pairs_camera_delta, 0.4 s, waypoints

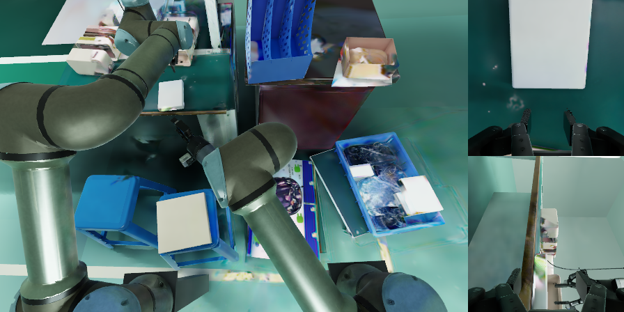R -227 -122 883, -69 -64 35, -6 -42 -90, 66. L -282 -373 961, 5 33 94, -99 12 1, 41. Camera 753, -6 -43 -90

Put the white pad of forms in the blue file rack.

R: position x=-16 y=-32 z=+26 rotation rx=+0.0 ry=-0.2 rz=-0.4 grip=-1 | L: position x=+1 y=+24 z=+38 rotation rx=+0.0 ry=+0.0 rz=+0.0 grip=+1
